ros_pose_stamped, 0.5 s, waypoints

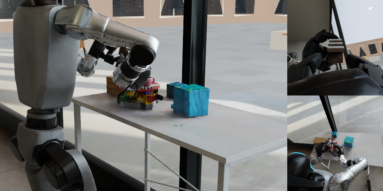R 277 -24 188, 25 79 57, 96 -15 -22, 47, tips -27 49 126, -28 104 119, -53 38 50. L 291 12 218, 63 -77 -12, 22 3 98, 45, tips 23 55 123, 27 108 126, 50 39 48. Camera -589 -1060 372, 65 72 -22, 74 -67 1
right_pose: {position: {x: 0.2767, y: -0.0238, z: 0.1880}, orientation: {x: -0.410, y: -0.222, z: -0.639, w: 0.611}}
right_gripper: {position: 0.0472}
right_thumb: {thumb_x: -0.0274, thumb_y: 0.0492, thumb_z: 0.1264}
right_index: {index_x: -0.0280, index_y: 0.1042, index_z: 0.1191}
right_middle: {middle_x: -0.0534, middle_y: 0.0375, middle_z: 0.0502}
left_pose: {position: {x: 0.2914, y: 0.0124, z: 0.2176}, orientation: {x: 0.676, y: 0.318, z: 0.164, w: 0.644}}
left_gripper: {position: 0.0454}
left_thumb: {thumb_x: 0.0234, thumb_y: 0.0551, thumb_z: 0.1228}
left_index: {index_x: 0.0266, index_y: 0.1075, index_z: 0.1261}
left_middle: {middle_x: 0.0497, middle_y: 0.0391, middle_z: 0.0478}

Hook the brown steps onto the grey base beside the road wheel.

right_pose: {position: {x: 0.2843, y: -0.0064, z: 0.2000}, orientation: {x: -0.408, y: -0.225, z: -0.639, w: 0.612}}
right_gripper: {position: 0.0527}
right_thumb: {thumb_x: -0.0273, thumb_y: 0.0496, thumb_z: 0.1263}
right_index: {index_x: -0.0278, index_y: 0.1034, index_z: 0.1191}
right_middle: {middle_x: -0.0534, middle_y: 0.0376, middle_z: 0.0500}
left_pose: {position: {x: 0.2923, y: 0.0129, z: 0.2170}, orientation: {x: 0.676, y: 0.317, z: 0.165, w: 0.644}}
left_gripper: {position: 0.0000}
left_thumb: {thumb_x: 0.0235, thumb_y: 0.0546, thumb_z: 0.1228}
left_index: {index_x: 0.0268, index_y: 0.1083, index_z: 0.1262}
